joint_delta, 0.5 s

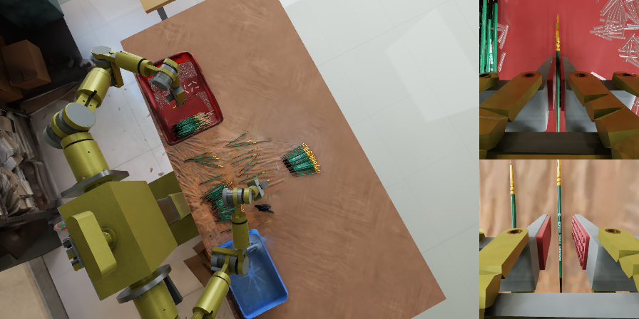R joints -56 104 -152 78 11 -101 -112, 508 -103 25, 24 -1 -97, -7 -100 0, 21. L joints -117 -41 134 -118 -63 105 120, 326 470 54, -20 -2 -98, -13 99 1, 4. Camera 426 -26 1287, 4 7 -100, 89 -46 0

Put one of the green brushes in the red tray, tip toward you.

R496497497497499509496491 L518502514515518468511496
